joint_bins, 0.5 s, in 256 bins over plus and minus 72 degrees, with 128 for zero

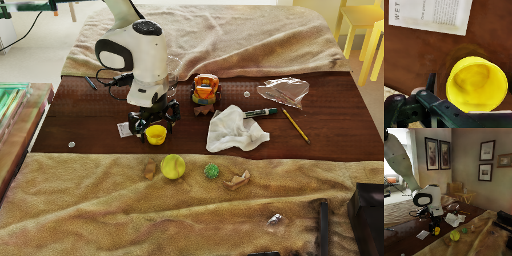R joints 35 33 -25 -131 33 158 44, 513 49 17, 1 -1 -100, 86 50 0, 82. Camera 661 -840 834, -4 75 -66, 100 5 0

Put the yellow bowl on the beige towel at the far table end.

128 128 128 128 128 127 127 113
